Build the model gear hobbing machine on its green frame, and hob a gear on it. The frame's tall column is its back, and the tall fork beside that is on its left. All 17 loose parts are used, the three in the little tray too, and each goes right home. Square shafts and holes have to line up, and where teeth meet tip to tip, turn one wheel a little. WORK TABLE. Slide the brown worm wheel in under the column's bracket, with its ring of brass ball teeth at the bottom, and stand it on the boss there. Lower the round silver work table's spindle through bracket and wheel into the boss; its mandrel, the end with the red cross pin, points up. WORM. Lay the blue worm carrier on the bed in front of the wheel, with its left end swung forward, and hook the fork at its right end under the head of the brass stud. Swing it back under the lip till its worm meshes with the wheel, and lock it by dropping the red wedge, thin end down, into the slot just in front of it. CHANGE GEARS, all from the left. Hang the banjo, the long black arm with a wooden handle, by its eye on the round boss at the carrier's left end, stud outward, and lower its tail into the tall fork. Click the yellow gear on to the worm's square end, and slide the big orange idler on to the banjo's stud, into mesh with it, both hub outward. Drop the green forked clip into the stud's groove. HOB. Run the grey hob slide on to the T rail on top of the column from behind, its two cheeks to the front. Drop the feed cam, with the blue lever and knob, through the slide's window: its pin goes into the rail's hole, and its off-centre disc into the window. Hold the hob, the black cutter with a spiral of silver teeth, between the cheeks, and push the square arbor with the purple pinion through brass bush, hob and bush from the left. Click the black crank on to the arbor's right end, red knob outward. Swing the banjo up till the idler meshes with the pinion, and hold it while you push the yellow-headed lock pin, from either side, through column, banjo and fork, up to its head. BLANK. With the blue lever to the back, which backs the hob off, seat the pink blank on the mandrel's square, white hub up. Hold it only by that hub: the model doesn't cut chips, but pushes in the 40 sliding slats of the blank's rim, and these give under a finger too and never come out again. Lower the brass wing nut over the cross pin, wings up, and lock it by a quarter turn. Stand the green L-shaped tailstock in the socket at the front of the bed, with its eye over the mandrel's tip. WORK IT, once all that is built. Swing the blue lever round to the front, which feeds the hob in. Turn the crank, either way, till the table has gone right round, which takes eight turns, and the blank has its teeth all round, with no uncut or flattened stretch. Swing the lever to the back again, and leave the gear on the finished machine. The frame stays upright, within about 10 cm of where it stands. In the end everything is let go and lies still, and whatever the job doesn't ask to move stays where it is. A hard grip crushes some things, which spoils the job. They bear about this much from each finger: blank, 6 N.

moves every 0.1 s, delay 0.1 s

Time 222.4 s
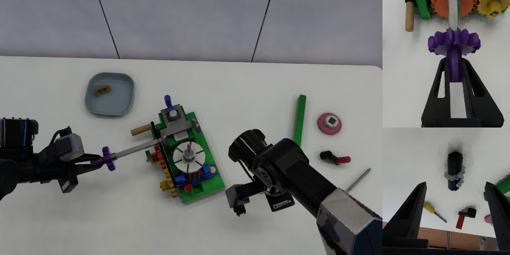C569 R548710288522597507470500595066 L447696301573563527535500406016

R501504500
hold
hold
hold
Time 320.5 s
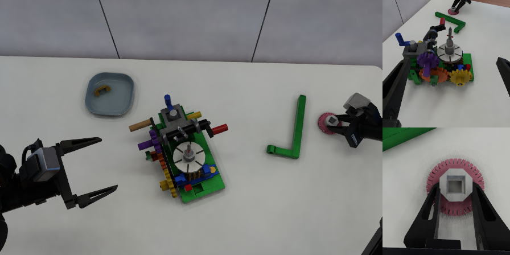C569 R594725338444571544562500579033 L460663291590522539540500408097

hold
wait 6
R500486500
R500473501
R489459502501500498500
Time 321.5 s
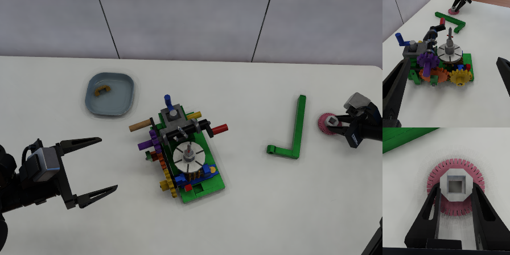C569 R594723338444571542562502579032 L460663291590522539540500408097

R478453501501500497500
R460454497501499497500
R449458496501499497500
R450465492502498498500
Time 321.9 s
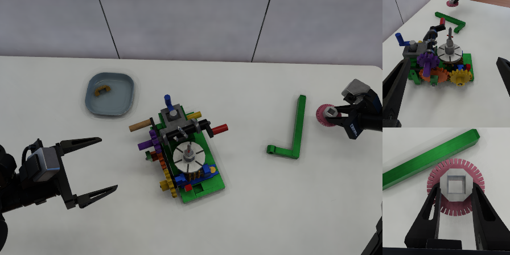C569 R586709338447574542565503576032 L460663291590522539540500408097

R455469490503498499500
R461473489
R473480493503499499500
R473481492503499499500
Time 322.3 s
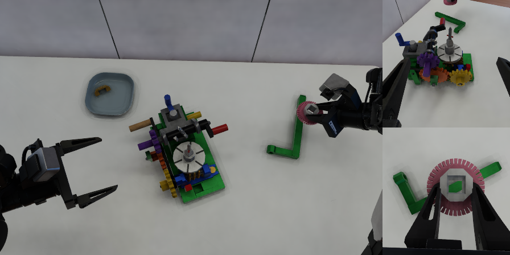C569 R571700335448574543565502576032 L460663291590522539540500408097

R470481490
R464478487502500500500
R474483491
R473483490503498500500
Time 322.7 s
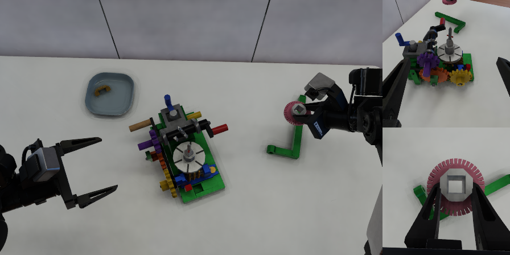C569 R561695332450575544567501574032 L460663291590522539540500408097

R470482489502500500500
R463480487502500500500
R473484490
R472484490502498500500
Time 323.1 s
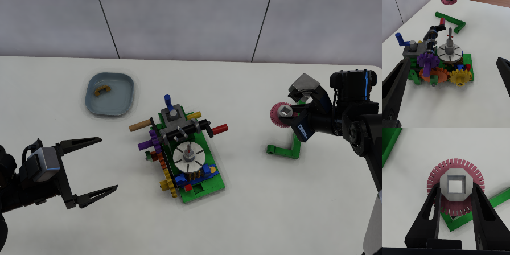C569 R552690328451575545569501573032 L460663291590522539540500408097

R469484490501501500500
R462482487502500501500
R472486489
R471486489502498501500
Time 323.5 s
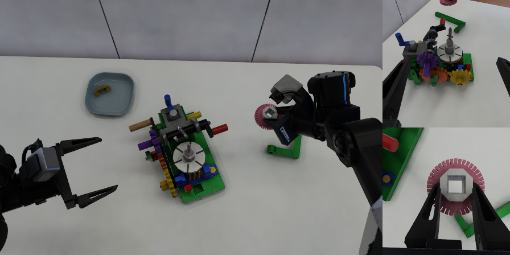C569 R541685325453575547571501571032 L460663291590522539540500408097

R468486490501501500500
R460484487
R470489490
R470492490501498501500
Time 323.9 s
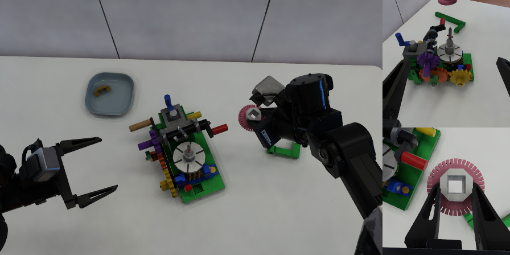C569 R531680322453574549572499569032 L460663291590522539540500408097

R468494489500501500500
R460490486500500500500
R470493489
R469496488501498500500
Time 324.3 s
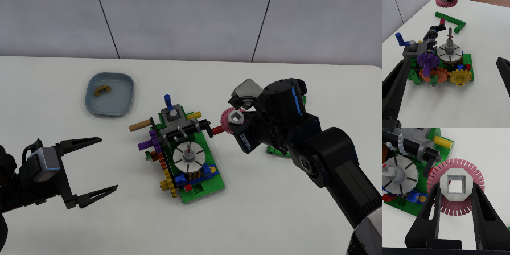C569 R521676319455573551574499567032 L460663291590522539540500408097

R468497486501501500500
R461494482
R471496486
R475499487501498501500
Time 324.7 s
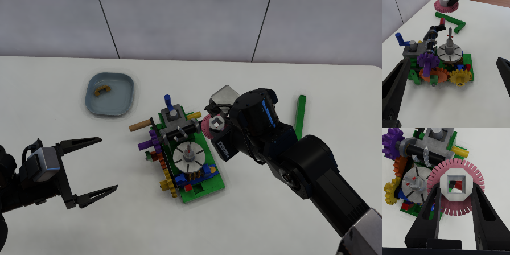C569 R510674314455572553575499566032 L460663291590522539540500408097

R479502487
R478500486501499501500
R481500488501499502500
R485500491
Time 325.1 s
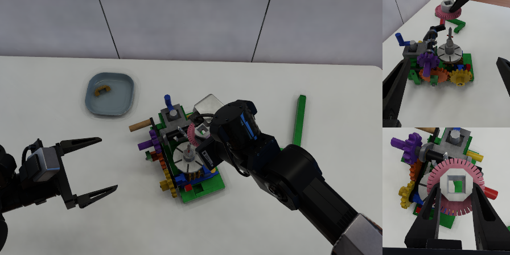C569 R504674310455571554576499565032 L460663291590522539540500408097

R490503493
R493505495
R494506496
R495505495500501500500
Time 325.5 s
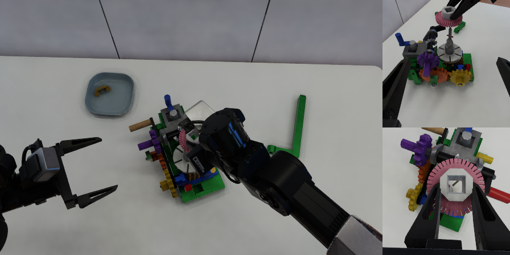C569 R500676308454571553576499565032 L460663291590522539540500408097

R495504495
R495504495
R497501497
R499499499
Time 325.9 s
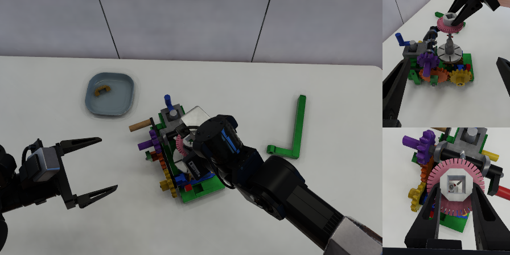C569 R498678307455572554576499565032 L460663291590522539540500408097

R500498500
R500498500
R500498500
hold
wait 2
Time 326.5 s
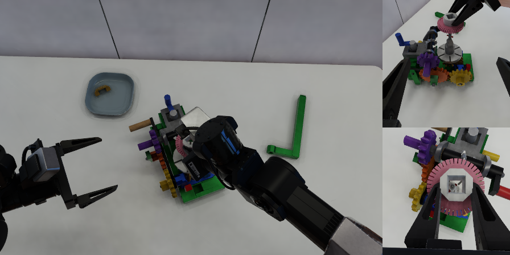C569 R498678307455571554576499565032 L460663291590522539540500408097

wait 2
R499504499
R498508498500500501500
R498511498
R500509498
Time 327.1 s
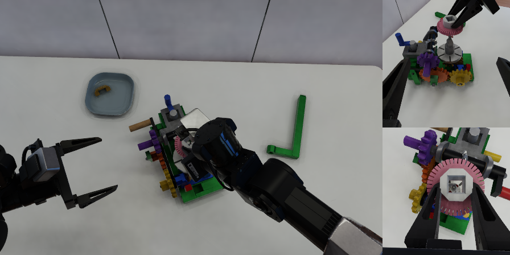C569 R498680307454571554576500565032 L460663291590522539540500408097

R500507499
R500504499
R500504499
R500506499
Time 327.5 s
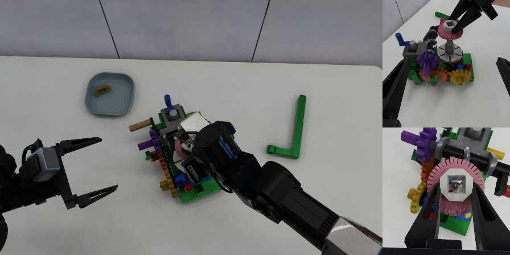C569 R498682306454571554576500565032 L460663291590522539540500408097

R500507499
R500504499
hold
hold
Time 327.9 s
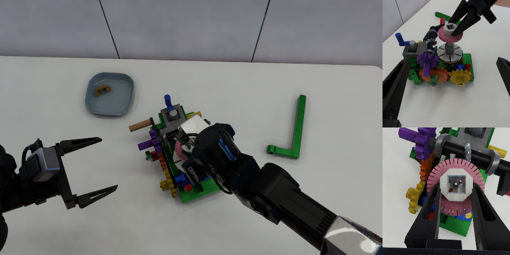C569 R498684306454571554576500565032 L460663291590522539540500408097

hold
R499501499
R499502499500501501500
R500503499
R501503500
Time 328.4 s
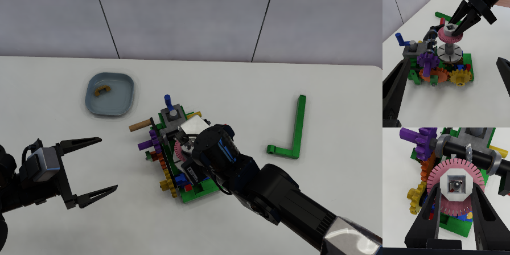C569 R497685306454570554577501564032 L460663291590522539540500408097

R501503500
R500504500
R501505500
R501505500
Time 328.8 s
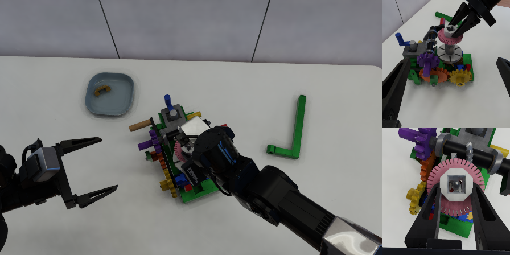C569 R497686306454570555577501564032 L460663291590522539540500408097

R501504500
R501502500
hold
hold
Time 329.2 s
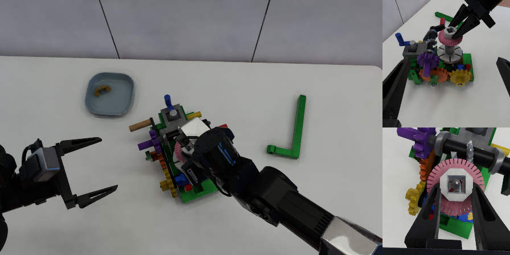C569 R497686306454570555577501564032 L460663291590522539540500408097

R501504499
R500506499
R501508499
R500509499
R500509499
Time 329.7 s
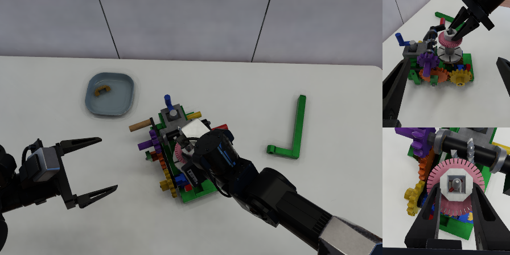C569 R497688306454570555577501564032 L460663291590522539540500408097

R500509499
R500509499
R501509499
R501509499
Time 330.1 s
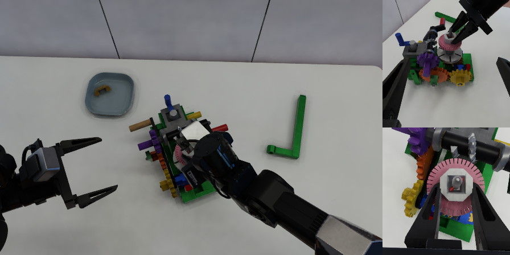C569 R497691306454570555577501564032 L460663291590522539540500408097

R500508499
R500506499
R500504499
R500502499
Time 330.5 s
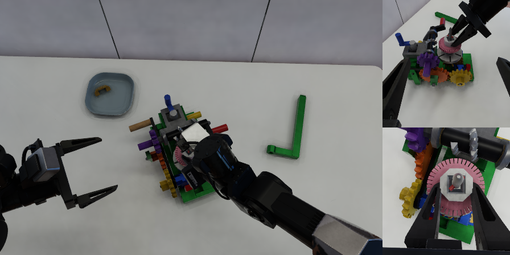C569 R497693306454569555577501564032 L460663291590522539540500408097

hold
hold
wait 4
R500501499500500499524
R500501500500500499524
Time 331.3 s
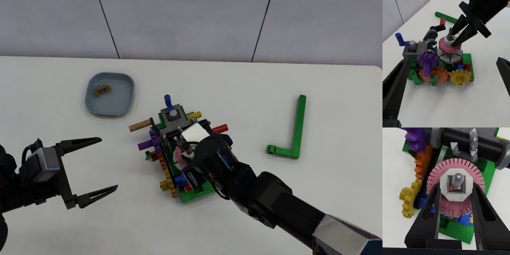C569 R497693306454569555577501564037 L460663291590522539540500408097

R501501500500500500514
hold
hold
hold
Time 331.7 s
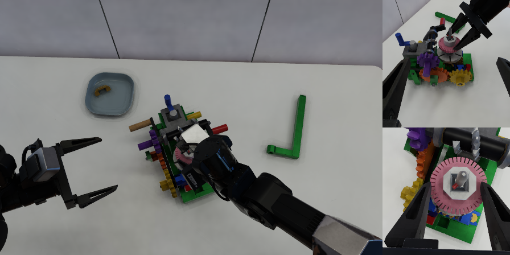C569 R497693306454569555577501564055 L460663291590522539540500408097

hold
R504494496
R508488491
R512481485
R514473484
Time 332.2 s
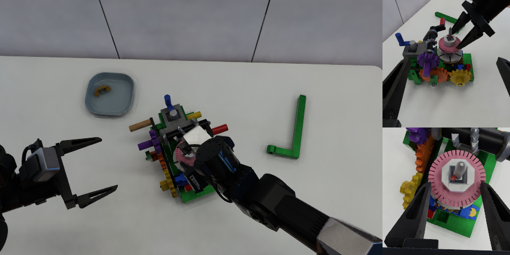C569 R499693304455571554577500564055 L460663291590522539540500408097

R508477489
R502485495
R499492499
R499496499
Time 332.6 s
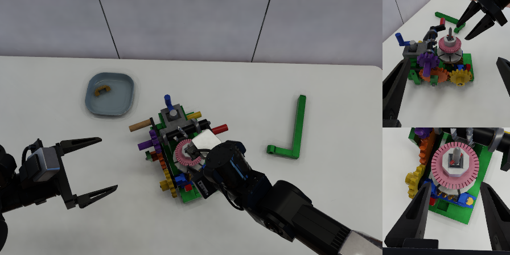C569 R503687300454570555577500564055 L460663291590522539540500408097

R499498500
R499498500
hold
R502488497 L497506512501497505500
R505477494502500502500 L495512524502494509500
R510468490505499505500 L494515530501492511500
R515464487508499508500 L493516529501493512500
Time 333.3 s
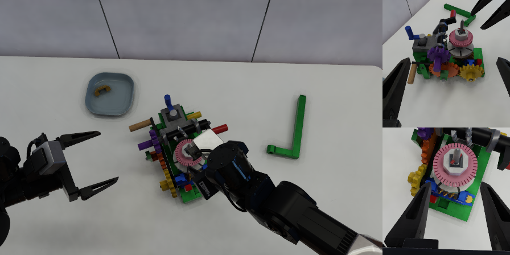C569 R503683299454569555577500564055 L458667297585529544545505411097

R516466487508499508500 L495512523501495510500
R520468484510498509540 L493514525500494511460
R524470483512498511540 L491517528500494514460
R520477485509498509527 L494513521500496510467
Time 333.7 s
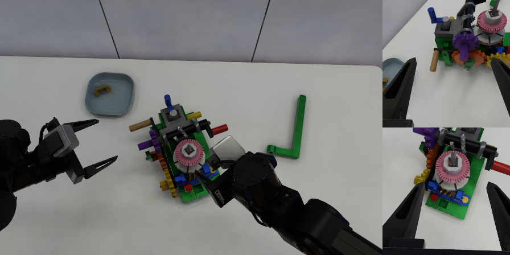C569 R509673294447558561576501565079 L455673308574542553551515416074

R523479484510499510508 L494514521500496510486
R525481482512499511500 L491518524501495514500
R522488484508499508500 L494513519500497510500
R523487483509499509500 L494515519499497511500
